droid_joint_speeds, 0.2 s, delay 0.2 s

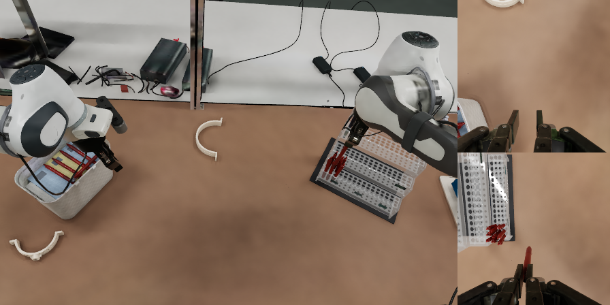R joints -1 0 10 -110 1 111 131, 551 -426 349, 1 2 -100, -85 52 0, 8. L joints 8 7 -36 -119 -15 132 38, 522 216 259, 2 -32 -95, -82 -55 17, 25. Camera -10 -6 1097, 57 -9 -82, -3 -100 9

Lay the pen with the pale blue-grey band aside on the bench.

[-0.11, 0.03, -0.13, 0.06, 0.01, -0.03, -0.24, 1.00, 0.00, 0.00, 0.07, 0.02, 0.20, -0.10, -0.29, 0.71]
